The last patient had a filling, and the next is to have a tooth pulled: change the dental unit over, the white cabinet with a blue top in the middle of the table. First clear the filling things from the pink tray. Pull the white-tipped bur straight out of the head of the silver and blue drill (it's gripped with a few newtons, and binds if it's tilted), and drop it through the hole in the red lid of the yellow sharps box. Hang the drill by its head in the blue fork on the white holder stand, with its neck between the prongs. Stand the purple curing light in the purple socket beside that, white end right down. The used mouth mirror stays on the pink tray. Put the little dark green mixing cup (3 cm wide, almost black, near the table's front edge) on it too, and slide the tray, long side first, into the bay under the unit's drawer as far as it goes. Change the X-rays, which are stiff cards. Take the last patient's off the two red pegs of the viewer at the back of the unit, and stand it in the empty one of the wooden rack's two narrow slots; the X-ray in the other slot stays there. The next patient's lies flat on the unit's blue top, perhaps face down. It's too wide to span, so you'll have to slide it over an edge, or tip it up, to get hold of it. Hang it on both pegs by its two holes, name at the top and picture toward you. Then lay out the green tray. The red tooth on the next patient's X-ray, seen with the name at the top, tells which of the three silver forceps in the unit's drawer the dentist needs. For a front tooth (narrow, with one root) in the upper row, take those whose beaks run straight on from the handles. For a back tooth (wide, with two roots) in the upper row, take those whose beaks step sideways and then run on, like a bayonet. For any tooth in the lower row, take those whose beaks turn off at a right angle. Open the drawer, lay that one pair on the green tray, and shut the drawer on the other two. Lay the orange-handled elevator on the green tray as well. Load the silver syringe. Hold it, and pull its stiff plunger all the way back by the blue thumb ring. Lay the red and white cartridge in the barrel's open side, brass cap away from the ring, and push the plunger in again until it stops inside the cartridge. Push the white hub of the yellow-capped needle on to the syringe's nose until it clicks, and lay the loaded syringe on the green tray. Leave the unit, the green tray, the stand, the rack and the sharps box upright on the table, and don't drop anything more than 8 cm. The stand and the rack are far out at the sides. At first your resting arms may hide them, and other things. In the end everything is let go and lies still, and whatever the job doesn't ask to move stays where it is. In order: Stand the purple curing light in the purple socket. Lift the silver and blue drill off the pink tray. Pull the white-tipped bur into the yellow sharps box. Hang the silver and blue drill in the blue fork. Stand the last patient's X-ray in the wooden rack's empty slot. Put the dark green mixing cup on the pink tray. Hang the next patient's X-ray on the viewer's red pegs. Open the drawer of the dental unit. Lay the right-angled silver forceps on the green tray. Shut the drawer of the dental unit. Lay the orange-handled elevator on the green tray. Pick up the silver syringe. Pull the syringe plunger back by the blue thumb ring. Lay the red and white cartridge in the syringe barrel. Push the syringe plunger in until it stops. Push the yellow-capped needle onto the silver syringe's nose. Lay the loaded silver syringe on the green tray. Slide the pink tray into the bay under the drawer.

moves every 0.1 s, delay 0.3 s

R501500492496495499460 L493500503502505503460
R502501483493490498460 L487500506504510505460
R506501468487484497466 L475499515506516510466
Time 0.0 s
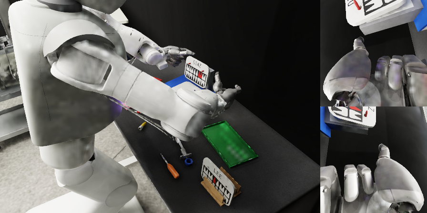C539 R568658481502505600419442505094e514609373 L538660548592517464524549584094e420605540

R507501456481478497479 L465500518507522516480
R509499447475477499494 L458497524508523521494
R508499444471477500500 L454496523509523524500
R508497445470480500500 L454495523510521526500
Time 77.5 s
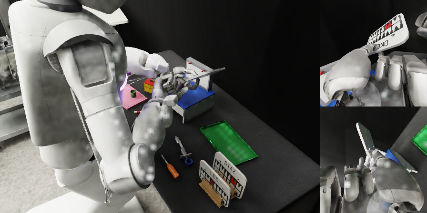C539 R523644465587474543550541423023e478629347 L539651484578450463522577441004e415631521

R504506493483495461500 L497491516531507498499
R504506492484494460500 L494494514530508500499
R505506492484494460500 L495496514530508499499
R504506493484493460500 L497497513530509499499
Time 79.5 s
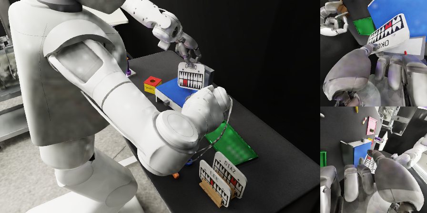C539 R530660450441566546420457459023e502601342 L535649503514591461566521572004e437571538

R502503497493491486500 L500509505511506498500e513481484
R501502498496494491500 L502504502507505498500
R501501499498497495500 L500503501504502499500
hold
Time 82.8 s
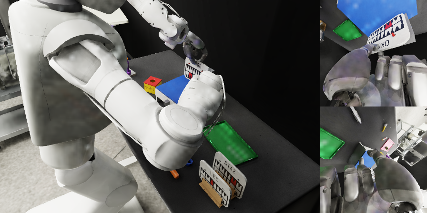C539 R532662447467593518420482443023e504599344 L543651513514599492574496568006e448560524

hold
hold
hold
hold
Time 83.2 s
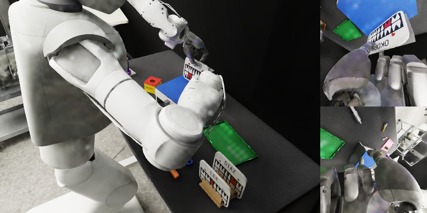C539 R532662447467593518420482443023e504599344 L543651513514599492574496568018e448560524

hold
L498488500
L497476501
L489477495504510500500
L482483487508521499500e490469494
L476503481510530500509e496477491
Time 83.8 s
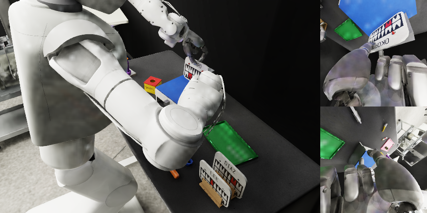C539 R532662447467593518420482443023e504599344 L542648512514599492574496567018e447557524

L472520475511537501509
L468533475511539501500
L468539476511540501500
L468540475510540502500
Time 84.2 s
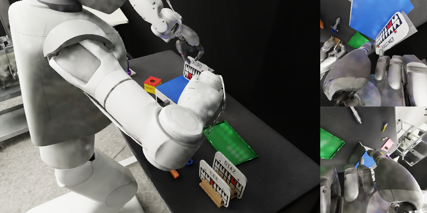C539 R532662447467593518420482443023e504599344 L533646506512599499593489535024e445548522

L467539475510540502500
L470536478509537502500
L473533480508534502500e510519497
L477527484507528501500e505518503
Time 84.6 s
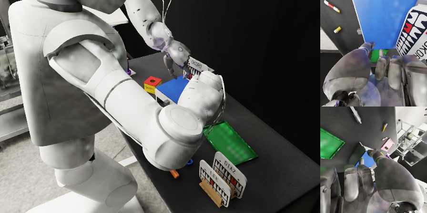C539 R532662447467593518420482443023e504599344 L521660497513599507597489480026e448550519

L481522489505522501500
L487515491503517501500
L491510493503511501500
L495505497502505500500e497507508
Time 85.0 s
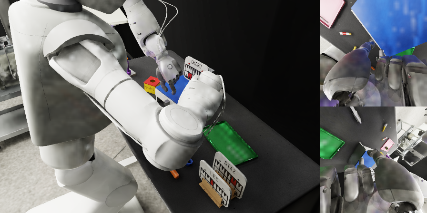C539 R532662447467593518420482443023e504599344 L508675488516598513572497430026e453558517

L499501499e495506512
L499501502
hold
hold
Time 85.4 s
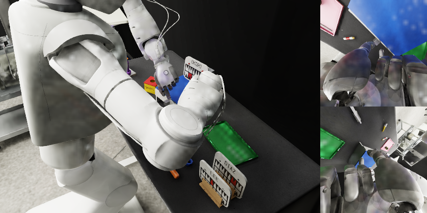C539 R532662447467593518420482443023e504599344 L505679485518597514561500421026e454561516

hold
L500508500
L501515500
L501518500
L500518499e497522510
L499515499e495521513
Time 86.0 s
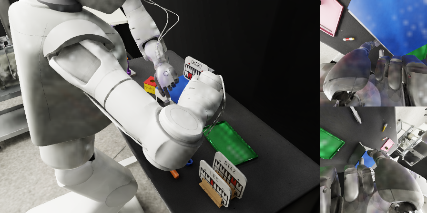C539 R532662447467593518420482443023e504599344 L505681486518597514562500421026e454563517

L499514502
L500507500
L499501499
L500500499499501500473
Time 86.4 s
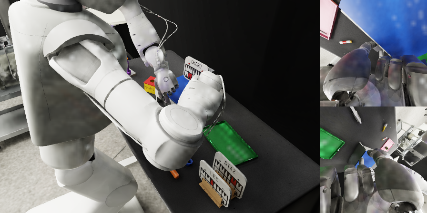C539 R532662447467593518420482443023e504599344 L505687486518597514561500421026e454570520

L500500499499501500473
L500500500500500500485
L500500500500500500485
L500500500500500500485
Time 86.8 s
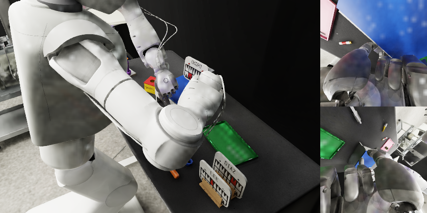C539 R532662447467593518420482443023e504599344 L505689486517598514561500421019e454572520

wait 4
R495500507501501502500 L490500492
R491500513502501503500 L480500484
R484500523504501504500 L470500477
R478500531504502505500 L464500472499500501490e495499508
R476500533502502504500 L463500471498500503490e494503509
R475500534 L462500471497500504490
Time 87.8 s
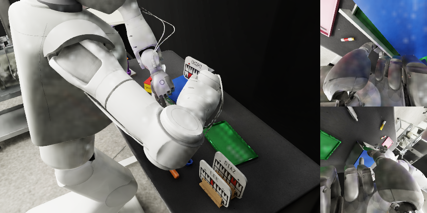C539 R529662451464591520420481443023e505601346 L499689481518597514561500421019e454571520

R477499529499499499500 L463500472497500503490
R480498524497498496500 L464501472497501503490
R486498517497498495500 L472501479498501503490
R490498512498497496500 L480501485e496509506
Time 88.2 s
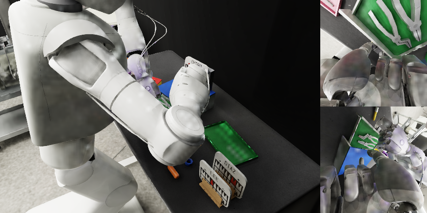C539 R519662465461589523419479445023e507608354 L482689469514598511561500421019e452571522

R495499506499498498500 L490500492e495508507
R499499502 L497500498
hold
hold
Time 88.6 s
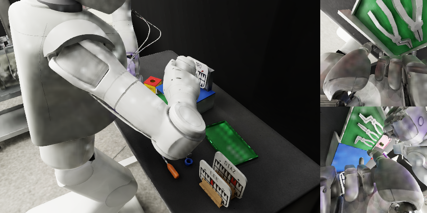C539 R513662472466592518420482443023e508611360 L472689460511599509561500420019e452573523

R498503501500499498500 L499501500500500501515
R497506502499497497500 L499501500500500501515
R494509503499495496500 L500500500500500500509
R493511504500493494500
R491514506499491492500 L500489500e494494507
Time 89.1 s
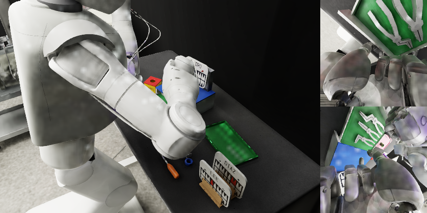C539 R513663472468593517421483442023e509611361 L472689460511599508560500420023e452573523

R489516508498489491500 L499479500e491486509
R489517508498489492500 L499483501491494505500
R490517508497490492500 L497490501483489511500
R491515507497491492500 L495493504480486510500
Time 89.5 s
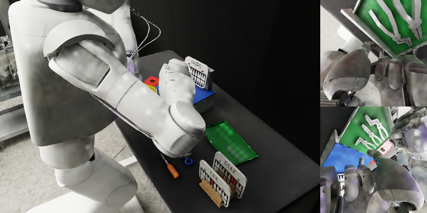C539 R509668474476596512427490433023e509613364 L471686460511599508560500420027e450572525

R492513507498492493500 L494494505478484507500
R494511506498493495500 L493495505480486505500
R495509505498494496500 L493496505483489504500
R496507503498496497500 L492497502487495502500
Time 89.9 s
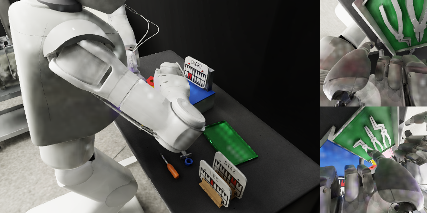C539 R506676477488599505436496423023e510615370 L470681460499599483573490433027e442574534

R496505503499497498500 L491497500490499500500
R498502502 L495498500495500500500
hold
hold
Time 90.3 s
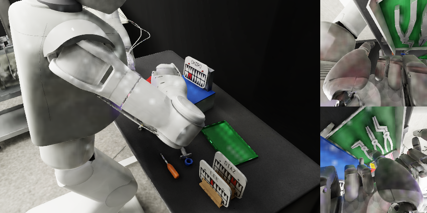C539 R504679479493600502442497419023e510616373 L467680462498592462582480446027e433579540

hold
R499507501
R498515502
R498518502
R498519501
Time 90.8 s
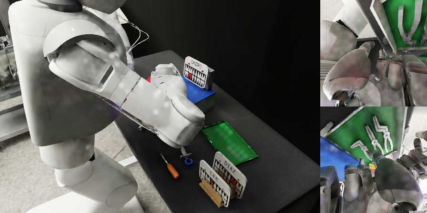C539 R503680479494600501443498418023e510616374 L465679462498591458582477447028e432580541

R498516500
R499513500
R500507500
R500500500
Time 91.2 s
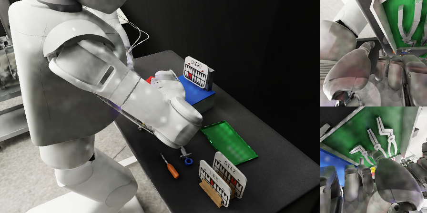C539 R503687480494600501443498418023e509618376 L465679462498591458582477447028e432580541

R500500500
hold
hold
hold
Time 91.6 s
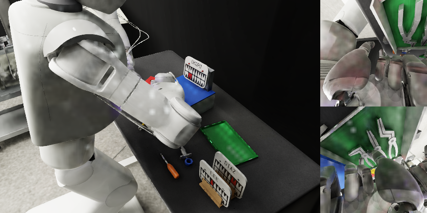C539 R502690480494600501443498418023e509619376 L465679462498591458582477447028e432580541

R500500500500500500475
R500500500500500500475
R500500500500500500484
R500500500500500500484
R500500500500500500484
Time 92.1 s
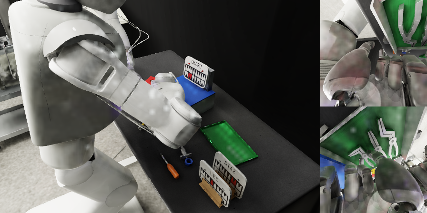C539 R503690480494600502443498418019e509619376 L465679462498591458582477447028e432580541

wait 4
R500487500 L503502500503504500500
R500473500 L507504500507507501500
R511465495501500498490 L509505498512511500500
R520462490501500497490 L510505497515515499500
R538475481501503500490 L510504497514514500500
R552488474502506503490 L508504498512512500500
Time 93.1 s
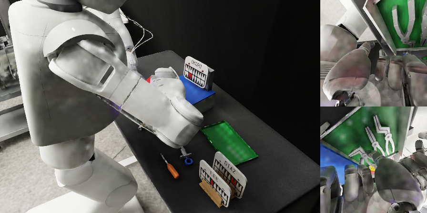C539 R503682479494600502443498418019e510616374 L467680462494594466577483439028e436578538

R557497470503509506490 L506503498509509500500
R556502470504511509490 L504502498507506500500
R555507469505511508490 L502501499503503500500
R554510469505511507490
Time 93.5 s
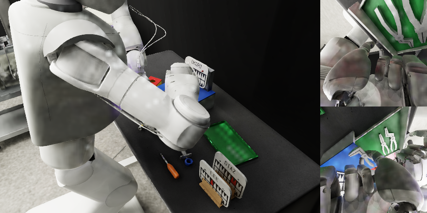C539 R521673471492600505439499421019e512609365 L471682461489599486564496423028e445573531

R551515469502510505490
R550520469499509501490
R548523470496508498490
R546525472494507497490e507500515
